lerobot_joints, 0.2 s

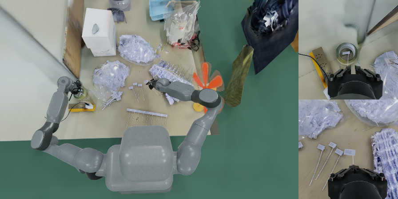R joints 35 57 -96 85 115 -26 16, 625 -76 79, 42 28 -86, 55 -83 0, 1. L joints 5 -26 22 -79 -151 16 -79, 557 489 149, 28 13 -95, 88 -43 20, 15. Camera 9 -39 1346, 36 -2 -93, -3 -100 1
{"right_j1.pos": 34.7, "right_j2.pos": 56.6, "right_j3.pos": -95.7, "right_j4.pos": 85.4, "right_j5.pos": 114.6, "right_j6.pos": -26.1, "right_j7.pos": 15.7, "right_grip.pos": 1, "left_j1.pos": 5.3, "left_j2.pos": -25.9, "left_j3.pos": 22.2, "left_j4.pos": -79.4, "left_j5.pos": -150.7, "left_j6.pos": 15.6, "left_j7.pos": -78.5, "left_grip.pos": 17}

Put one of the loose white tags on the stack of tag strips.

{"right_j1.pos": 34.9, "right_j2.pos": 56.4, "right_j3.pos": -95.7, "right_j4.pos": 85.6, "right_j5.pos": 114.8, "right_j6.pos": -26.3, "right_j7.pos": 15.8, "right_grip.pos": 0, "left_j1.pos": 5.3, "left_j2.pos": -25.9, "left_j3.pos": 22.2, "left_j4.pos": -79.4, "left_j5.pos": -150.8, "left_j6.pos": 15.6, "left_j7.pos": -78.6, "left_grip.pos": 18}
